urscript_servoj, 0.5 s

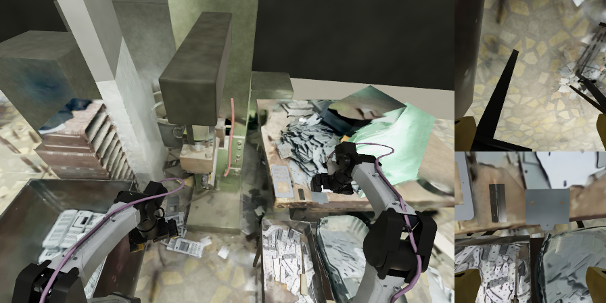R joints -3 116 103 -62 -1 -3, 450 -334 129, 26 1 -96, -1 -100 -1, 80. L joints -8 78 56 -68 1 -33, 210 278 99, -1 0 -100, 42 -91 0, 94. Camera -50 28 822, 70 5 -72, 8 -100 1
servoj([-0.0575, 2.0203, 1.8046, -1.0864, -0.0207, -0.0520]) # right
rq_move(39) # right
servoj([-0.1460, 1.3617, 0.9778, -1.1944, 0.0088, -0.5772]) # left
rq_move(2) # left

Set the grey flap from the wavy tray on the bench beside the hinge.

halt
